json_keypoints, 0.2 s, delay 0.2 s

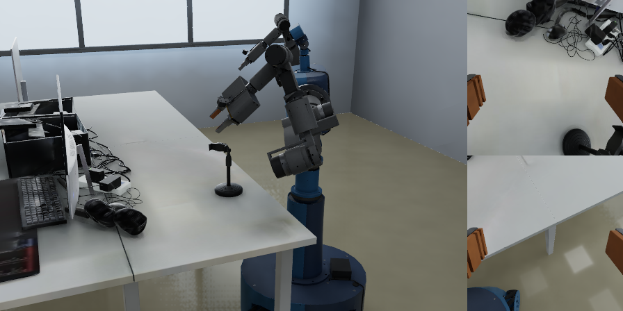R 326 -490 380, 71 1 -70, -1 -100 -3, 68. L 330 488 374, 70 -2 -71, 35 -86 37, 68. Base. Head 0 32. Camera 135 2002 818, 9 -94 -34, -100 -9 0
{"right": {"points": [240.9, -491.4, 464.4, 326.6, -445.9, 381.1, 325.5, -533.9, 378.5]}, "left": {"points": [245.8, 490.0, 459.3, 345.2, 449.6, 389.9, 314.7, 525.5, 357.7]}, "base": [0.0, 0.0, 0.000], "head": [0.000, 0.559]}

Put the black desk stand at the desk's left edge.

{"right": {"points": [240.9, -491.3, 464.3, 326.6, -445.8, 381.2, 325.4, -533.8, 378.4]}, "left": {"points": [245.8, 490.0, 459.4, 345.1, 449.9, 389.8, 314.8, 525.2, 357.8]}, "base": [20.3, 2.4, -0.022]}
